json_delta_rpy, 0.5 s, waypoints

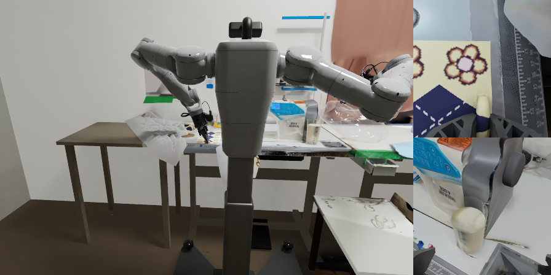R 253 -519 253, 71 37 -59, 47 -88 1, 79. L 321 164 16, -2 -35 -94, -100 6 0, 8. Camera -946 65 439, 95 8 -30, 8 -100 0

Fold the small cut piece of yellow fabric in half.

{"left": {"position": {"x": 31.7, "y": -2.0, "z": 54.6}, "rotation": {"roll": -0.1, "pitch": -0.2, "yaw": 0.1}, "grip": 0.00}}
